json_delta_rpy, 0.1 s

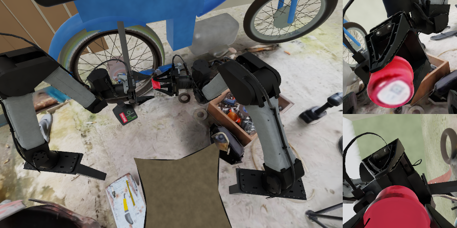R 338 26 526, -14 99 3, -16 1 -99, 49. L 321 58 523, 30 -95 -9, -90 -25 -35, 87. Camera -85 -106 1034, 48 10 -87, 11 -99 -6

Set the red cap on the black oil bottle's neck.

{"right": {"grip": 0.08}, "left": {"position": {"x": 0.8, "y": -2.5, "z": -0.4}, "grip": 0.88}}
